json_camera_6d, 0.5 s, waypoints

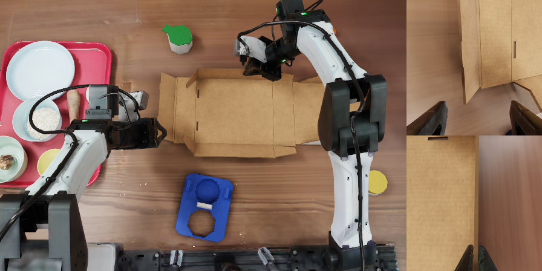R 118 -169 950, -57 26 78, 3 -94 34, 2. L -119 -4 876, 48 -1 88, 87 -8 -48, 50. Camera 905, -1 -29 -96
{"right": {"position": [0.118, -0.169, 0.950], "rotation": [-0.821, -0.217, -0.528, 0.029, -0.940, 0.341], "gripper": 0.002}, "left": {"position": [-0.119, -0.004, 0.876], "rotation": [-0.081, -0.996, 0.029, 0.872, -0.084, -0.482], "gripper": 0.050}}

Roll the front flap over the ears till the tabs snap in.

{"right": {"position": [0.118, -0.169, 0.950], "rotation": [-0.821, -0.217, -0.528, 0.029, -0.940, 0.341], "gripper": 0.000}, "left": {"position": [-0.127, -0.035, 0.881], "rotation": [-0.129, -0.991, 0.036, 0.819, -0.127, -0.559], "gripper": 0.043}}
